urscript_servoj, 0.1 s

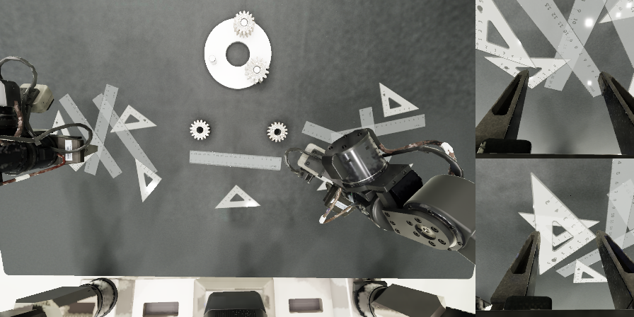R joints 37 90 -74 49 -19 -28, 274 -199 71, -2 -1 -100, 88 -48 -1, 54. L joints -2 93 -79 48 -3 3, 327 325 66, 0 -1 -100, -6 -100 1, 66. Camera 380 -3 563, -16 1 -99, 1 -100 -1
servoj([0.6376, 1.5706, -1.3001, 0.8625, -0.3308, -0.4841]) # right
rq_move(120) # right
servoj([-0.0275, 1.6170, -1.3726, 0.8314, -0.0586, 0.0451]) # left
rq_move(87) # left

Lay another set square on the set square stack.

servoj([0.6376, 1.5706, -1.3016, 0.8636, -0.3308, -0.4841]) # right
rq_move(153) # right
servoj([0.2150, 1.6845, -1.4270, 0.8360, -0.1621, -0.0876]) # left
rq_move(85) # left
